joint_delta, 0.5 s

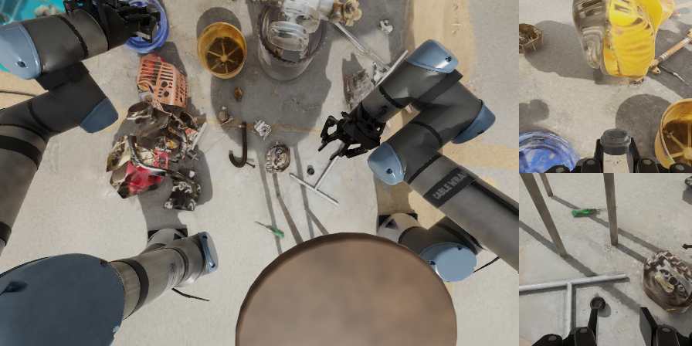R joints -53 -101 -117 -67 133 -107, 318 -122 128, -56 43 -71, 65 76 -6, 40. L joints -72 -110 -112 -17 53 42, 690 329 170, 57 -46 -69, -59 -81 5, 23. Camera 343 94 761, -12 -2 -99, -6 -100 3

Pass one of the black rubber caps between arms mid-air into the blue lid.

R529470418613501457499 L542295673440468671477
